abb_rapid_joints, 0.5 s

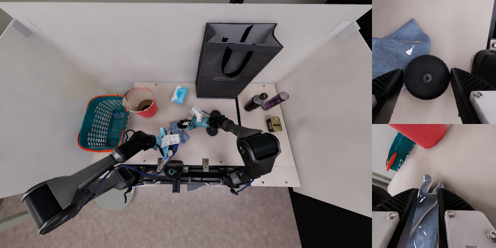R joints 15 112 -49 93 57 -96, 301 14 51, 7 89 -44, 63 -38 -68, 29. L joints -42 80 -43 -20 44 52, 171 56 59, 3 -37 -93, -99 -15 3, 71. Camera 110 -25 690, 28 0 -96, 1 -100 0
T_ROB_R: MoveAbsJ [15.4,112.4,-49.1,93.3,56.8,-95.6], vmax, fine, tool0;
T_ROB_R: g_MoveTo 28.9;
T_ROB_L: MoveAbsJ [-41.8,79.8,-43.3,-20.4,44.0,52.3], vmax, fine, tool0;
T_ROB_L: g_MoveTo 71.3;

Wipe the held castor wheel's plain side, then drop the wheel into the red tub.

T_ROB_R: MoveAbsJ [14.2,105.7,-54.1,82.6,56.6,-83.0], vmax, fine, tool0;
T_ROB_R: g_MoveTo 69.9;
T_ROB_L: MoveAbsJ [-38.2,76.1,-54.4,-16.7,52.4,45.6], vmax, fine, tool0;
T_ROB_L: g_MoveTo 55.4;
